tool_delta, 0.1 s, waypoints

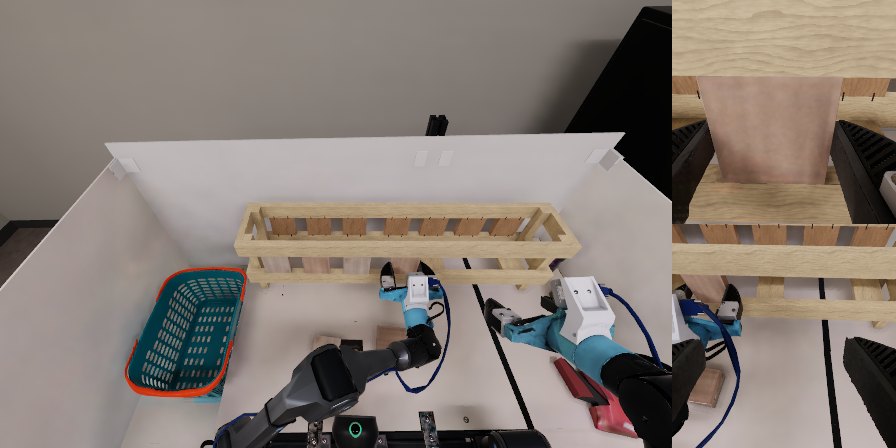R 346 515 254, -5 61 79, 100 1 5, 95. L 189 696 464, 1 11 99, 100 0 -1, 77. Camera 1009, -1 74 67, 100 2 0

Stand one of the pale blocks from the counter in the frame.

R500500500 L496499499501496501459
